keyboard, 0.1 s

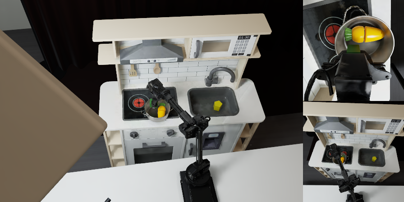R 19 1159 850, 1 100 10, -12 10 -99, 25. Camera 1289, 0 80 59, 100 0 0

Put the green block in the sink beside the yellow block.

> d19 r4 w3 q5 x25
